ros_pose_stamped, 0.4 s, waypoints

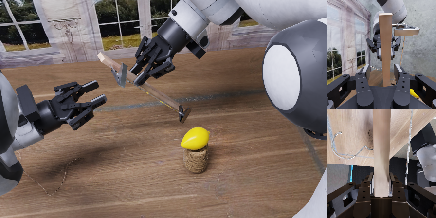R 499 -24 309, -30 74 -60, -94 -33 7, 26. L 475 85 289, 32 -94 13, -95 -32 1, 45. Camera -89 13 879, 63 -11 -77, -17 -99 0
right_pose: {position: {x: 0.4990, y: -0.0238, z: 0.3093}, orientation: {x: -0.720, y: 0.530, z: 0.382, w: 0.233}}
right_gripper: {position: 0.0259}
left_pose: {position: {x: 0.4746, y: 0.0851, z: 0.2886}, orientation: {x: 0.537, y: -0.382, z: 0.611, w: 0.439}}
left_gripper: {position: 0.0450}

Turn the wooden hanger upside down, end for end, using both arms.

right_pose: {position: {x: 0.5054, y: -0.0032, z: 0.3745}, orientation: {x: -0.674, y: 0.484, z: 0.457, w: 0.321}}
right_gripper: {position: 0.0000}
left_pose: {position: {x: 0.4796, y: 0.0730, z: 0.2815}, orientation: {x: 0.483, y: -0.346, z: 0.654, w: 0.469}}
